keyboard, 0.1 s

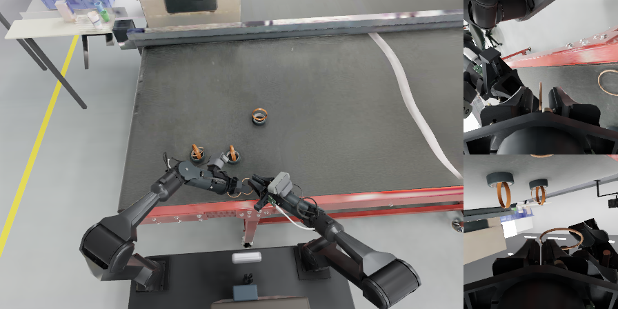R 59 790 335, -76 20 62, -65 -16 -75, 2. L 13 786 302, 77 63 1, -61 74 29, 20. Camera 936, -2 87 48, 100 2 0

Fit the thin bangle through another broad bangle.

R> x2
